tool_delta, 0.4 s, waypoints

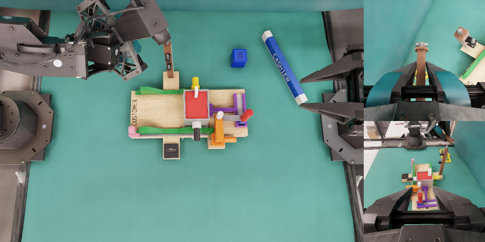R 226 425 146, -93 37 8, 8 -1 100, 36. L -116 468 297, 17 73 66, 49 52 -70, 16. Camera 673, 0 98 22, 100 0 0

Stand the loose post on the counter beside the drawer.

R499500500500499502501 L499554470498495554484
